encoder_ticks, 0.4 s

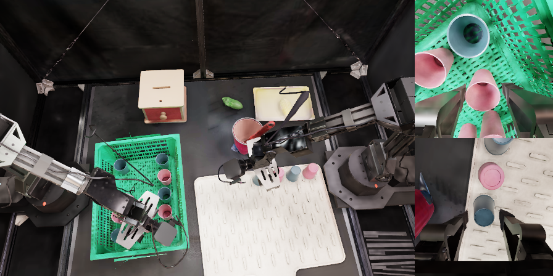R joints -1 3 33 -2 55 -15, 14 -161 57, 1 -2 -100, -97 -26 0, 45. L joints -24 2 37 0 50 5, -119 188 49, 0 0 -100, -86 51 0, 42. Camera -305 1 968, 45 0 -90, -5 -100 -2
2036,2082,2424,2031,2678,1879,45,1779,2068,2474,2047,2615,2103,42

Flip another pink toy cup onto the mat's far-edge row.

2038,1875,2535,2033,2537,1958,53,1782,2019,2488,2045,2613,2108,31
